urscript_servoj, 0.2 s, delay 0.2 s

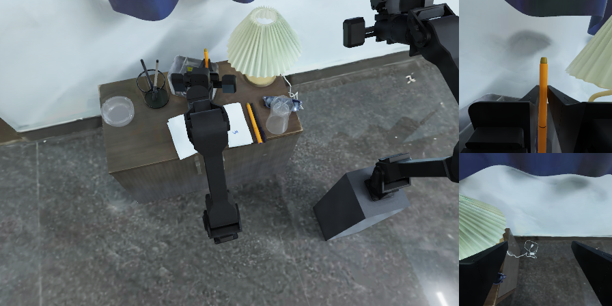R joints 0 70 75 -44 1 -1, 353 -232 284, 77 -2 -64, 0 -100 2, 86. L joints -3 117 36 84 17 -5, 467 162 123, 94 -33 5, -33 -94 7, 9. Camera -165 266 900, 39 -11 -91, -26 -97 1
servoj([-0.0030, 1.2222, 1.3052, -0.7758, 0.0166, -0.0115]) # right
rq_move(1) # right
servoj([-0.0438, 2.0359, 0.6229, 1.4627, 0.2933, -0.0830]) # left
rq_move(228) # left

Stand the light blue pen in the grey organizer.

servoj([-0.0406, 2.0400, 0.6258, 1.4646, 0.3004, -0.0803]) # left
rq_move(198) # left
